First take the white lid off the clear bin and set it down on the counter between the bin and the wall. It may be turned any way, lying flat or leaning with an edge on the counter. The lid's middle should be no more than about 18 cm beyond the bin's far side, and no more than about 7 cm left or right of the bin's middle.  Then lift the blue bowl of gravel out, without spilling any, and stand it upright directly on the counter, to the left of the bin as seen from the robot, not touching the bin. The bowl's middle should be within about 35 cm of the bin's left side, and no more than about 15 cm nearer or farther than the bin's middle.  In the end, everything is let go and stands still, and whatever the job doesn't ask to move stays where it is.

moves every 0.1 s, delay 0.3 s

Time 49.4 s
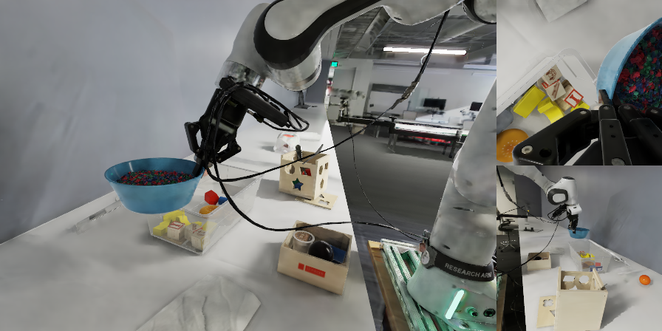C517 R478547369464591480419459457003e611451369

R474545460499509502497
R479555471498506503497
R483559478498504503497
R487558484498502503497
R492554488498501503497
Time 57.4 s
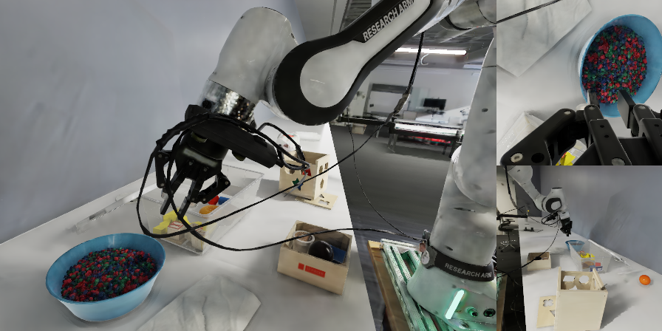C517 R472556347460591488414459471026e604452372

done
